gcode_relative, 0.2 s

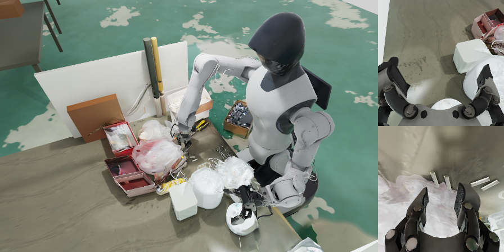R 450 -175 37, 14 9 -99, -58 82 0, 46. L 457 347 294, 92 -25 -30, -26 -97 0, 121. Camera 718 625 1186, -24 -62 -74, -93 38 -2

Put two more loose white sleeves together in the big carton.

T1 G91 G1 X-0.7 Y0.5 Z-1.3 A0.0 B0.0 C0.0 S46.8
